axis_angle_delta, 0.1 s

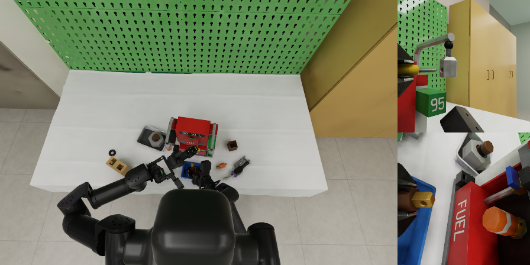R 366 26 83, 63 45 -63, 27 -89 -36, 28. L 403 11 320, 56 -83 1, 0 -2 -100, 15. Camera 70 -6 1249, 42 0 -91, 5 -100 2

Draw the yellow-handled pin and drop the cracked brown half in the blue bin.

right position: -0.5 0.1 -1.6; rotation: -0.41 0.64 0.65 1.0; gripper: 0.0
left position: 0.0 0.0 0.0; gripper: 0.0
